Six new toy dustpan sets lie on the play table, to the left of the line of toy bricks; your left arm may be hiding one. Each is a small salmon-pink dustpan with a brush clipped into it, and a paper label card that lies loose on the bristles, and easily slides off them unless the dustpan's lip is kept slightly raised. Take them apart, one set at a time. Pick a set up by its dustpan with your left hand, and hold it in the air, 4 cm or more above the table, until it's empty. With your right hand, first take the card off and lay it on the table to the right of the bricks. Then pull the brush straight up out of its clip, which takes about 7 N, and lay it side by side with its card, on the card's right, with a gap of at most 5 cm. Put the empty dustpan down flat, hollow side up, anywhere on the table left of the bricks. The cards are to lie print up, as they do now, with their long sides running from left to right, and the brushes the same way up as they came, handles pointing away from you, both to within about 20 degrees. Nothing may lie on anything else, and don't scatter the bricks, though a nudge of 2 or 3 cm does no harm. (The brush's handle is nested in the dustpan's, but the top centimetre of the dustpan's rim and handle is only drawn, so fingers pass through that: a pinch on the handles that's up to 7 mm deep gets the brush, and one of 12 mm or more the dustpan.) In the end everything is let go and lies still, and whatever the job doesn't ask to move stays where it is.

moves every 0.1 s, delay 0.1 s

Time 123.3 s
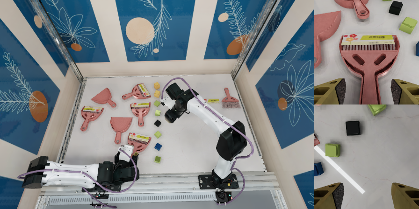C557 R521705365481597517568501573051 L465722321522558579596499474050

R508495489497501495500
R508494489498501495500
R507495490498501496500
R505497492498500497500
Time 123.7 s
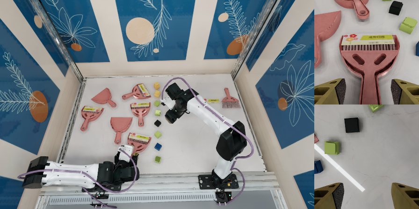C557 R522704364483597516569500572051 L465722321522558579596499474050

R505497494
R503497497
R501497498
R500497500
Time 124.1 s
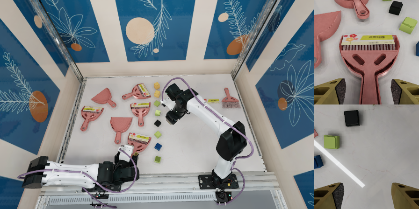C557 R523704362486598513569500572051 L465722321522558579596499474050

R499497500
R499497500
R499497500
R499497500
R499497500
R499497501
R499497501
R499497501
R499498501 L500507497499500501500
R499498501 L500513494497500501500
L499528488494501502500
